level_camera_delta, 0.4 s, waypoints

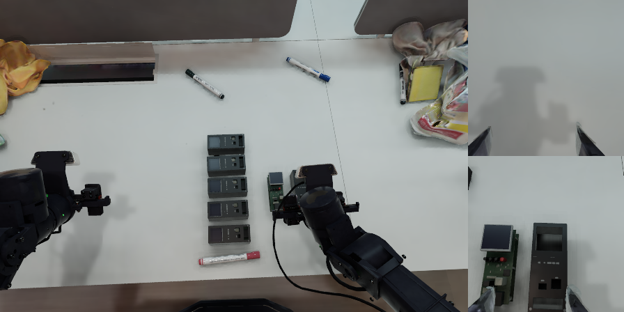R 161 658 172, -7 76 64, 100 1 9, 50. L -312 614 171, -1 82 57, 100 -1 3, 60. Camera 756, 1 93 38, 100 -1 0

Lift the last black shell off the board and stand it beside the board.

R449399487496472498499 L500500500500500500501
